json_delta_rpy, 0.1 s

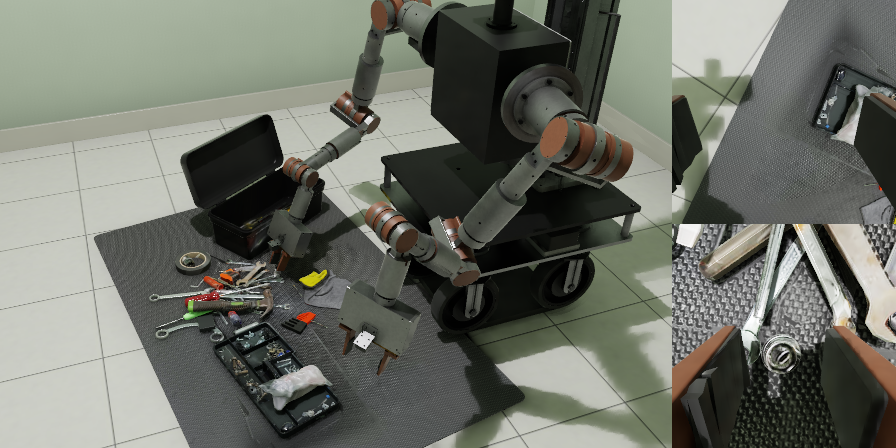R 442 -284 47, 41 10 -91, 26 -97 1, 32. L 458 443 339, 25 0 -97, 60 -79 15, 72. Camera 871 1412 1381, -28 -78 -56, -94 34 0

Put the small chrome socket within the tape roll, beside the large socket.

{"right": {"position": {"x": -0.8, "y": -0.8, "z": -4.7}}}
